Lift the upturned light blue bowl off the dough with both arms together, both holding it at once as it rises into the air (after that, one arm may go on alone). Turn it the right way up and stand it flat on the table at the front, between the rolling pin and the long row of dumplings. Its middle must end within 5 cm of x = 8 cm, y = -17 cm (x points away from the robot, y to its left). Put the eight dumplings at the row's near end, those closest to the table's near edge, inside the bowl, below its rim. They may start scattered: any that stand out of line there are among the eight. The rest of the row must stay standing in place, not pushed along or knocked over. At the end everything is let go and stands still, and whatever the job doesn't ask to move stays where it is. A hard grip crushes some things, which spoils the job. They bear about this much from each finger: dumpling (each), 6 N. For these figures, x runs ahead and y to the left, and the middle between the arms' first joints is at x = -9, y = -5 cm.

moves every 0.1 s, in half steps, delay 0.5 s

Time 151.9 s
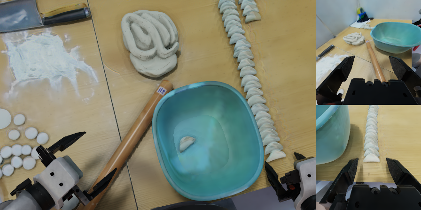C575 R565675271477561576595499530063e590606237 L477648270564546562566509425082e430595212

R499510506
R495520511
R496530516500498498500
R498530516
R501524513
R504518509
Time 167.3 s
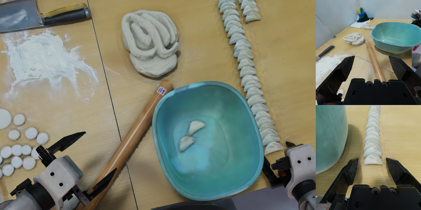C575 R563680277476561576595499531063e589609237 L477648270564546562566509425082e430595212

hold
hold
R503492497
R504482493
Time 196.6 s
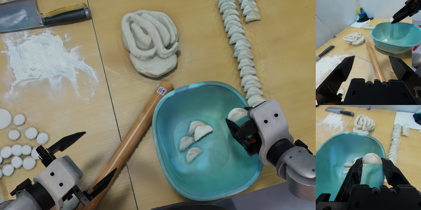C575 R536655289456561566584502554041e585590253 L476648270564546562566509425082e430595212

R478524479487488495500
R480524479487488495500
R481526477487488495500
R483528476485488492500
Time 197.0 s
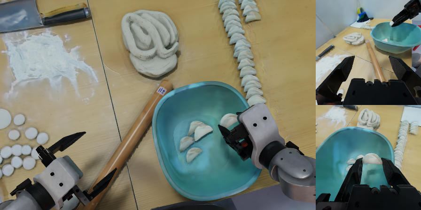C575 R534657287455564562582502557041e586594251 L476648270564546562566509425082e430595212

R486530474485488492500
R492522480489492493500
R492524480489492493500
R488524481489492493500
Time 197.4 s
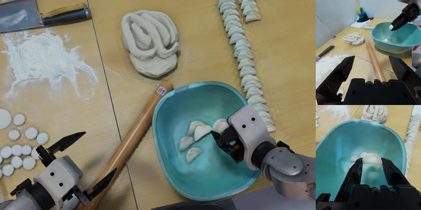C575 R530661285453568556578504562041e587599250 L476648270564546562566509425082e430595212

R485526478489490493500
R487530476488490491500
R489528477488490491500
R489528477488490491500
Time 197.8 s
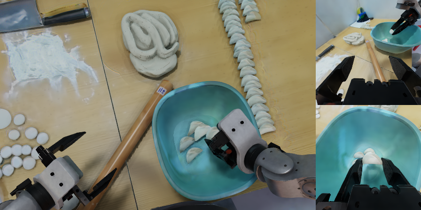C575 R528665281452574547574506567041e587605251 L476648270564546562566509425082e430595212

R491528475488490489500
R487528476488490489500
R487530476488490489500
R492522480490492491500
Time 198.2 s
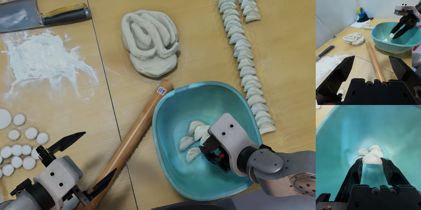C575 R525669278451578540571508570041e587610252 L476648270564546562566509425082e430595212

R497512487495496497524
R499504494498498500524
R497500497500500500514
R496498499
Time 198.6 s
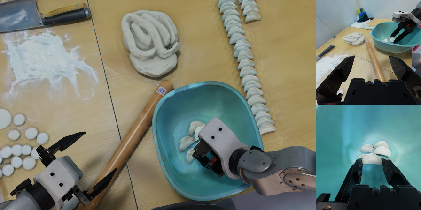C575 R523673275454582533567508574041e585615254 L476648270564546562566509425082e430595212

R496498499
R496498499
R496498499
R497480514512500509500
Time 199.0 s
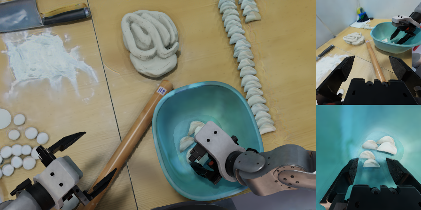C575 R523676273456585529566509575064e584618255 L476648270564546562566509425082e430595212

R499462529525502518500
R504446546538502523500
R504438554543502526500
R511436552547500525500
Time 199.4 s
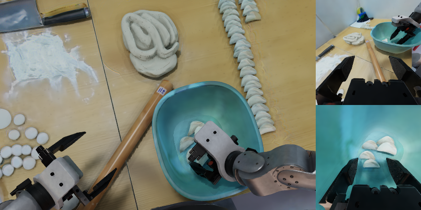C575 R522675273456585529566509575064e584617254 L476648270564546562566509425082e430595212

R517432551549500526500
R524432549550498522500
R528432548551496520500
R533432543550494516500
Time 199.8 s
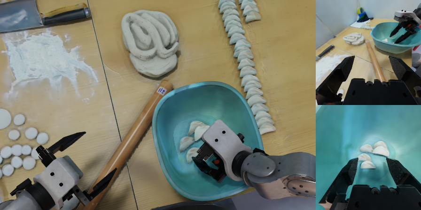C575 R524671277450577539567505574064e586612251 L476648270564546562566509425082e430595212

R540434538548492515500
R549430538545490510500
R556426540541490508500
R562420543538490503500
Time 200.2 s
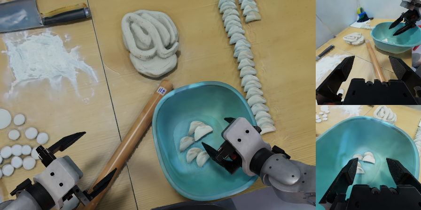C575 R529662284443559557568495573064e588603248 L476648270564546562566509425082e430595212

R567416546535492500500
R574416546530492495500
R580420545523494491500
R561448531514498493500
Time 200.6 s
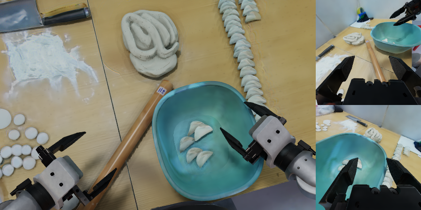C575 R537652290437540567566482573064e587595249 L476648270564546562566509425082e430595212

R533474516507500496500e499492498
R516494504e507498487
R514504501
R513512497497504495500
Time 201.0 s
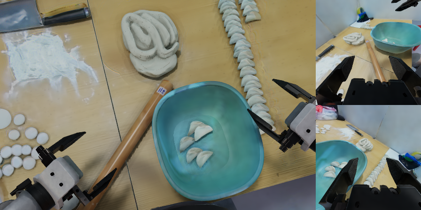C575 R547639297433529568560467573064e581586256 L476648270564546562566509425082e430595212

R510506500
R506502501
hold
hold
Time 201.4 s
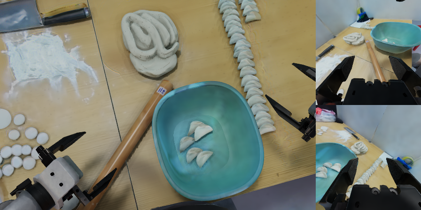C575 R551633300432525569559463572064e580584258 L476648270564546562566509425082e430595212

hold
hold
R504506499498502500500e502502499
R516522502494510499500e510508492
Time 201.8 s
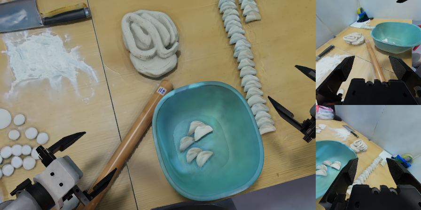C575 R553634300434526570560463571064e580584257 L476648270564546562566509425082e430595212

R533544501490524500500e519520482
R547570501482538500500e527530471
R551592491473544500500e530540466
R548612478465546502500e529548464
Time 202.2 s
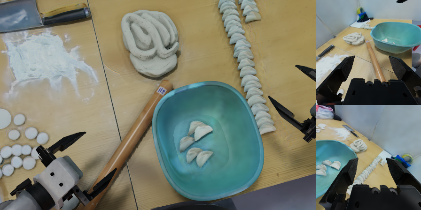C575 R553634300434526570560462571064e580584257 L476648270564546562566509425082e430595212

R538628460456544504500e527554463
R520628449451538509500e523556462
R498616446452532511500e516554467
R481598448458524513500e510548474
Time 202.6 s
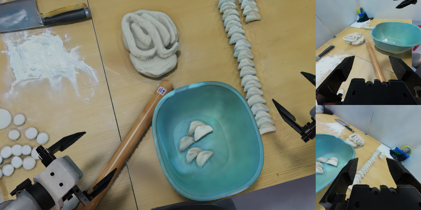C575 R559644300447532578572468562064e584589253 L476648270564546562566509425082e430595212

R474578453464516512500e505540481
R480552462473510508500e503526486
R488526479486504505500e501510494
R492506492
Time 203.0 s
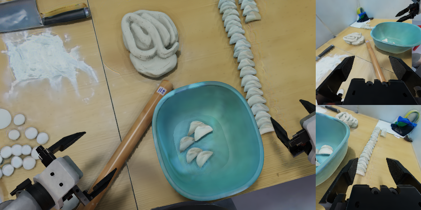C575 R564663293463549579585484550064e588598247 L476648270564546562566509425082e430595212

R495500497
R497498495
R496498499
R496498499
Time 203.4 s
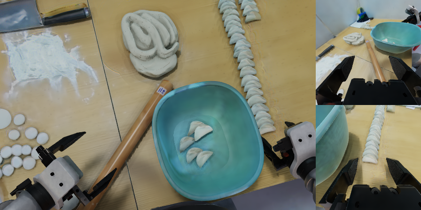C575 R561675286468561572591498542064e589604243 L476648270564546562566509425082e430595212

hold
hold
hold
hold
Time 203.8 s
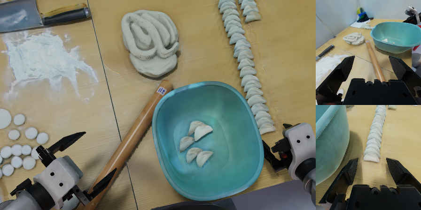C575 R561676286468562572591498542064e589605243 L476648270564546562566509425082e430595212

hold
hold
R499508504500508500500
R498518508498518500500
R498528510498524500500
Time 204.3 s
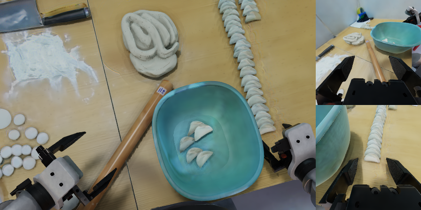C575 R560676286467561572591499542064e589606243 L476648270564546562566509425082e430595212

R499528512498524500500
R502524509499514498500
R504520507499506496500
R505512503499500496472
R502506500500500498472
R502502500500500498484
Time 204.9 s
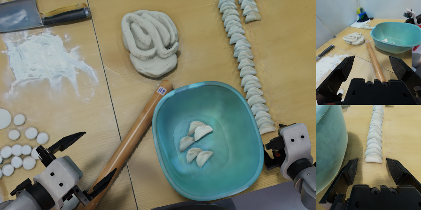C575 R559679287473561575594501533064e589609242 L476648270564546562566509425082e430595212

hold
hold
hold
hold
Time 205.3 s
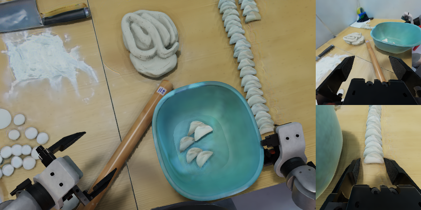C575 R559682288477561576596500528038e589612241 L476648270564546562566509425082e430595212

R503494497
R502484490
R501456496
R495434505
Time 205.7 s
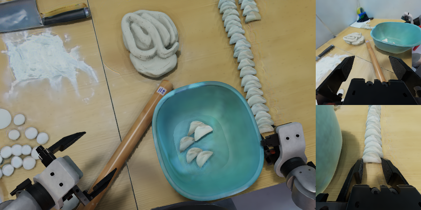C575 R559681288478561576596500528038e589612241 L476648270564546562566509425082e430595212

R493410539508498510500
R492400568515498516500
R495430556513500513500
R493464529508502510500
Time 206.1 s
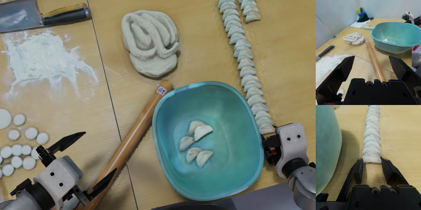C575 R560679287478562575596499529038e589608243 L476648270564546562566509425082e430595212

R494490509503502507500
R497494505
R499496504
R499494504
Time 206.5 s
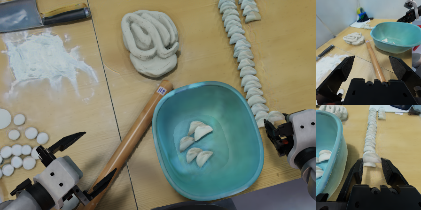C575 R561665295475558578595500530038e588598247 L476648270564546562566509425082e430595212

R499496504
hold
hold
hold
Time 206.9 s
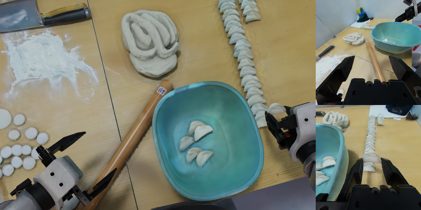C575 R560664295475557578595502530038e588597248 L476648270564546562566509425082e430595212

hold
R492480508502496499500
R484460515504494499500
R446440510504486499500
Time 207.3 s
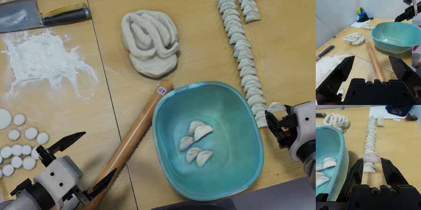C575 R560664296474556579595502530038e587595249 L476648270564546562566509425082e430595212

R414436500501482502500
R418458491498484501500
R440482486496488501500
R460500485494494501500
R464502487496492499500
R464504487496492501500
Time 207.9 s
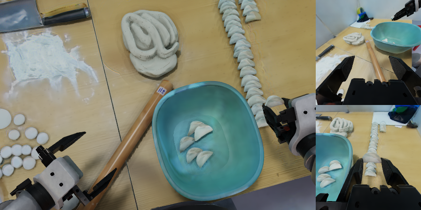C575 R553655297469555578593500537038e585590252 L476648270564546562566509425082e430595212

R464502487496492499500
R464502487496492499500
R464502487496492499500
R476502490498494500500
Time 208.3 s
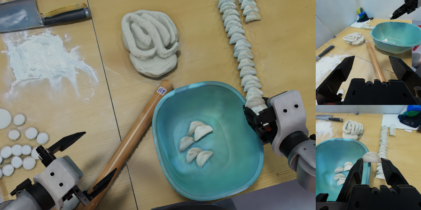C575 R545653295465557574591502541038e583587254 L476648270564546562566509425082e430595212

R478508489494494499500
R478514487493492496500
R475518484490492498500
R477522482491492496500
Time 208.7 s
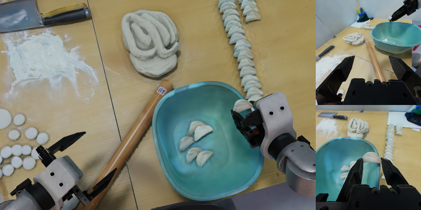C575 R539654293462559571589503545038e584590253 L476648270564546562566509425082e430595212

R477522482490492498500
R479524483491492496500
R484526482489492495500
R484530480487492493500
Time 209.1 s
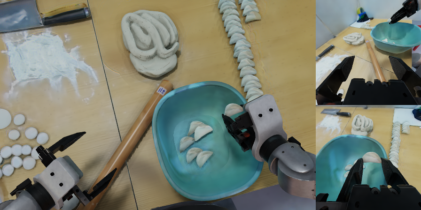C575 R535656292460562568588504548038e586594252 L476648270564546562566509425082e430595212

R488532481487494493500
R491524486491496496500
R495526486491496494500
R494528488491496494500
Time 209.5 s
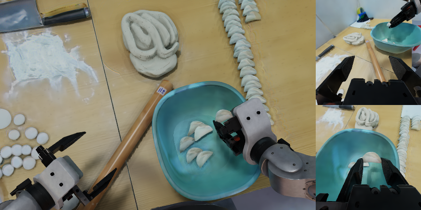C575 R531659289458565563585506552038e587600251 L476648270564546562566509425082e430595212

R493532486491496494500
R495536485489498493500
R493534484489496493500
R493534484490496491500
